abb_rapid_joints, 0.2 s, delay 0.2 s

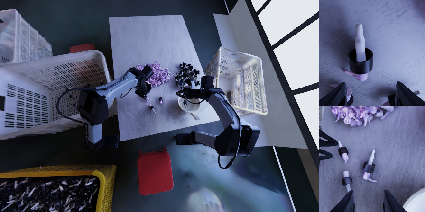R joints -4 82 52 -39 -45 -2, 304 -214 135, 31 69 -66, 24 -73 -64, 31. L joints -39 123 100 -61 9 -92, 325 16 65, -2 -19 -98, 80 -59 9, 50. Camera 31 -11 745, 29 -10 -95, -3 -100 9
T_ROB_R: MoveAbsJ [-4.4,82.4,52.3,-38.8,-45.1,-2.2], vmax, fine, tool0;
T_ROB_R: g_MoveTo 30.8;
T_ROB_L: MoveAbsJ [-38.6,123.2,100.1,-61.2,9.3,-92.0], vmax, fine, tool0;
T_ROB_L: g_MoveTo 50.3;

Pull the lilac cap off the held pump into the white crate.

T_ROB_R: MoveAbsJ [-4.4,82.4,52.3,-38.8,-44.9,-2.2], vmax, fine, tool0;
T_ROB_R: g_MoveTo 31.8;
T_ROB_L: MoveAbsJ [-37.6,124.1,102.6,-64.9,8.5,-88.9], vmax, fine, tool0;
T_ROB_L: g_MoveTo 51.1;
